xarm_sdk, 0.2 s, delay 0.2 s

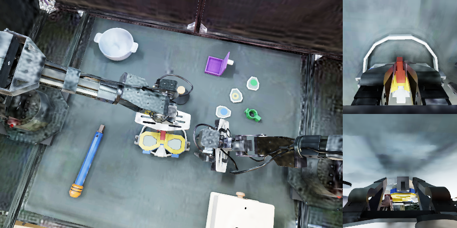R 6 -81 24, -4 69 -72, -100 -6 -1, 45. L 34 40 40, 0 -1 -100, 8 -100 1, 9. Camera -101 -10 727, 26 5 -96, 21 -98 1
right.set_servo_cartesian([6.4, -80.9, 23.7, -179.6, 43.9, -86.0])
right.set_gripper_position(636)
left.set_servo_cartesian([33.6, 40.2, 39.7, 179.5, 0.1, 4.4])
left.set_gripper_position(125)

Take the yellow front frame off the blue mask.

right.set_servo_cartesian([0.3, -77.3, 24.2, -180.2, 44.8, -85.4])
right.set_gripper_position(645)
left.set_gripper_position(0)
